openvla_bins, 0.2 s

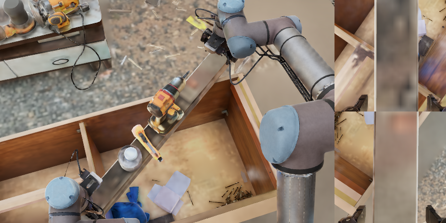R 189 -208 1356, 0 38 93, -79 -57 23, 87. L -251 305 1146, 0 37 93, 78 58 -23, 87. Camera 1641, 0 -42 -91

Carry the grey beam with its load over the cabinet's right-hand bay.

128 130 134 128 128 128 254 128 130 135 128 128 128 254
